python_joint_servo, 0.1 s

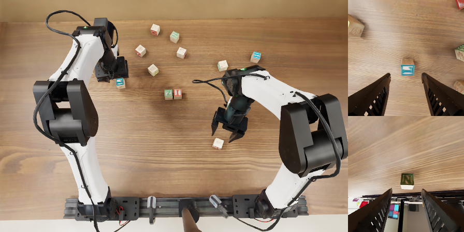R joints 15 114 71 -72 -20 33, 227 -130 52, -47 23 -85, -40 -92 -3, 57. L joints -1 132 109 -65 -1 -9, 454 246 57, 3 0 -100, 15 -99 0, 57. Camera 65 30 786, 31 0 -95, -2 -100 -1
right.servo_j([0.258, 1.990, 1.237, -1.252, -0.346, 0.578])
right.gripper.move(0.057)
left.servo_j([-0.014, 2.312, 1.904, -1.140, -0.012, -0.162])
left.gripper.move(0.057)

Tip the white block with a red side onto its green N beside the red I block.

right.servo_j([0.276, 2.011, 1.205, -1.212, -0.346, 0.586])
right.gripper.move(0.058)
